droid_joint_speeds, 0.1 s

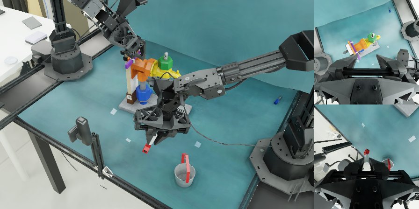R joints 35 1 21 -3 47 84, -224 -123 138, -14 31 -94, 66 -68 -32, 15. L joints -25 15 -25 35 100 -89, -77 38 298, 52 -21 -83, -35 -94 1, 68. Camera -682 -439 796, 61 40 -69, 55 -84 0

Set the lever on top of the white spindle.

[-0.13, -0.30, 0.29, -0.06, -0.38, -0.03, 1.00, 0.00, 0.00, 0.00, 0.00, 0.00, 0.00, 0.01]
